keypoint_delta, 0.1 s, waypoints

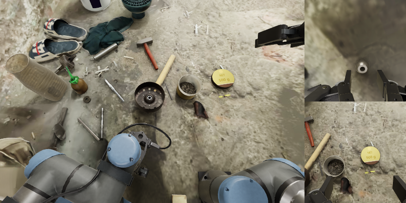R 311 328 298, -3 87 49, 100 2 3, 87. L -83 689 4, -6 99 -12, 91 0 -42, 41. Camera 745, 0 92 39, 100 0 0

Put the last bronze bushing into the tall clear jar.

L500523499495501501503501497
